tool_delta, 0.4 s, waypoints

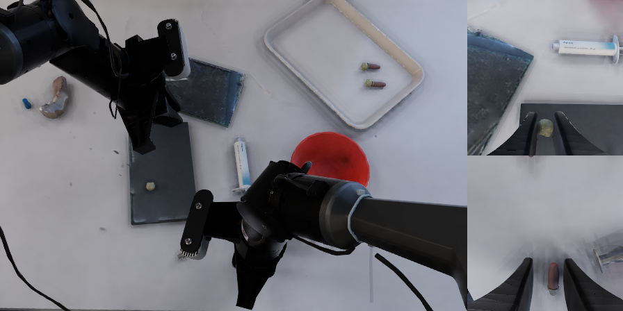R 70 689 157, 0 100 -2, 25 2 97, 23. L -48 620 336, 51 86 4, 14 -3 -99, 13. Camera 704, 6 91 40, 100 -6 0

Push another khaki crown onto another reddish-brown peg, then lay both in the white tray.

R501503503500501500500 L500500499500500501487
